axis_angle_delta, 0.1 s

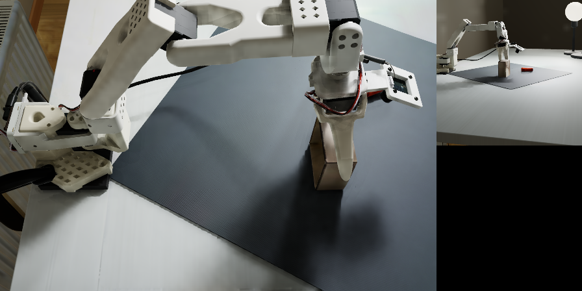R 278 -2 60, 16 3 -99, -2 100 3, 84. Camera 151 -281 476, 0 52 -85, 100 -1 0

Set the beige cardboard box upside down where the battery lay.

position: 0.1 0.3 0.1; rotation: 0.03 1.00 0.01 1.2; gripper: 8.6
